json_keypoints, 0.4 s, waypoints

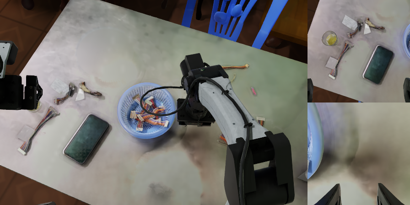R 298 -140 89, -4 3 -100, 1 -100 -3, 40. L 268 273 318, 46 -1 -89, 0 -100 2, 98. Camera 0 -42 872, 42 2 -91, 4 -100 0
{"right": {"points": [303.0, -144.0, 208.7, 298.1, -110.1, 89.7, 298.8, -170.5, 87.9]}, "left": {"points": [212.1, 274.6, 424.7, 267.6, 213.8, 319.3, 267.7, 331.9, 317.4]}}

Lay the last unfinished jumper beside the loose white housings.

{"right": {"points": [342.6, -32.7, 228.5, 351.6, -2.5, 108.8, 319.1, -53.8, 108.8]}, "left": {"points": [212.0, 274.6, 424.9, 267.6, 213.7, 319.6, 267.7, 331.9, 317.7]}}
